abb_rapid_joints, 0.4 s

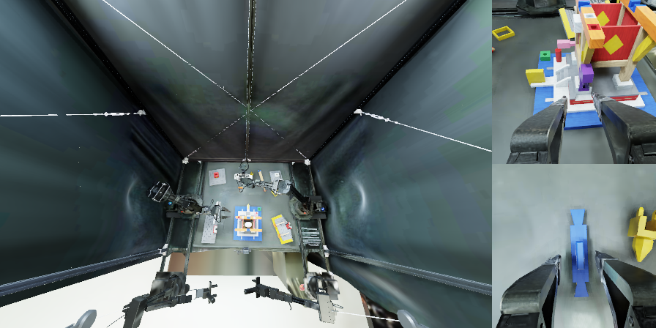R joints -19 42 -20 -33 63 90, 271 24 26, 50 -3 -86, -8 -100 -1, 33. L joints -22 -17 69 -28 -38 15, -73 126 139, -9 -94 -31, -100 8 6, 26. Camera -180 15 1234, 43 -1 -90, 1 -100 1
T_ROB_R: MoveAbsJ [-18.8,42.0,-20.2,-33.1,63.3,90.3], vmax, fine, tool0;
T_ROB_R: g_MoveTo 32.5;
T_ROB_L: MoveAbsJ [-21.9,-17.2,69.1,-27.9,-37.6,14.5], vmax, fine, tool0;
T_ROB_L: g_MoveTo 26.0;

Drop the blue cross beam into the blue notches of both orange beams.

T_ROB_R: MoveAbsJ [-19.0,42.4,-20.7,-33.1,63.8,90.0], vmax, fine, tool0;
T_ROB_R: g_MoveTo 0.0;
T_ROB_L: g_MoveTo 27.0;
